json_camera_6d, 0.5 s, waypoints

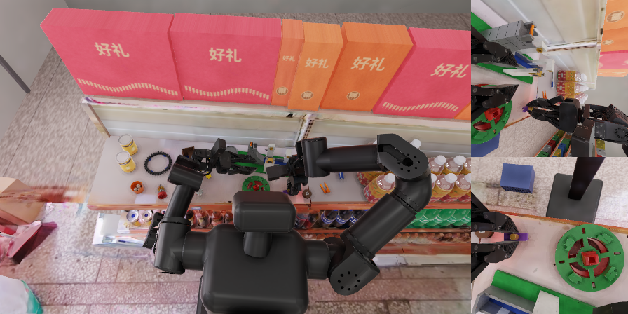R 236 142 1153, 0 53 85, -16 -84 52, 15. L 77 35 1154, 93 11 35, 10 85 -52, 32. Camera 1088, 1 -53 -85
{"right": {"position": [0.236, 0.142, 1.153], "rotation": [-0.986, 0.138, -0.090, -0.165, -0.836, 0.523], "gripper": 0.015}, "left": {"position": [0.077, 0.035, 1.154], "rotation": [0.351, -0.522, -0.777, 0.099, 0.846, -0.524], "gripper": 0.032}}

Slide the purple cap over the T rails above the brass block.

{"right": {"position": [0.222, 0.035, 1.135], "rotation": [-0.995, -0.073, 0.070, 0.099, -0.845, 0.526], "gripper": 0.000}, "left": {"position": [0.077, 0.035, 1.154], "rotation": [0.350, -0.521, -0.778, 0.098, 0.847, -0.523], "gripper": 0.031}}
